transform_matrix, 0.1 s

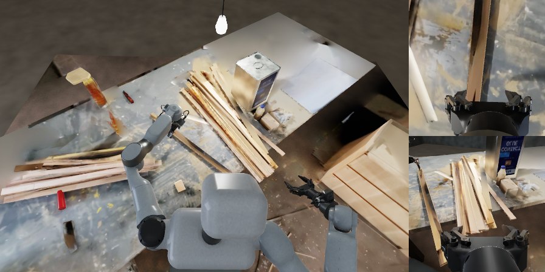R 295 -455 238, 74 29 -60, 38 -93 2, 89. L 673 230 94, 13 6 -99, -83 55 -8, 89. Camera -86 39 1273, 53 -1 -85, 1 -100 2
right matrix: 0.549 0.379 0.745 0.295 0.238 -0.925 0.295 -0.455 0.801 0.016 -0.599 0.238; gripper: 0.089
left matrix: -0.538 -0.833 0.129 0.673 -0.834 0.548 0.059 0.230 -0.120 -0.076 -0.990 0.094; gripper: 0.089

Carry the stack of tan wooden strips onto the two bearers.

left matrix: -0.598 -0.793 0.116 0.678 -0.786 0.609 0.108 0.198 -0.157 -0.027 -0.987 0.085
